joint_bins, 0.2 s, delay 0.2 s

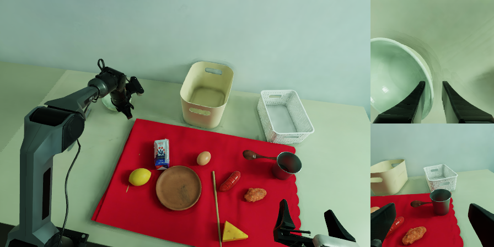R joints 1 0 1 1 14 5, 180 -298 186, 99 1 -17, -1 -99 -11, 100. L joints -3 136 -107 13 54 37, 521 314 40, 26 20 -95, -69 -65 -32, 24. Camera 5 -45 694, 59 11 -80, 18 -98 0

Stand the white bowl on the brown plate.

128 128 128 128 128 128 255 129 128 127 127 128 129 0
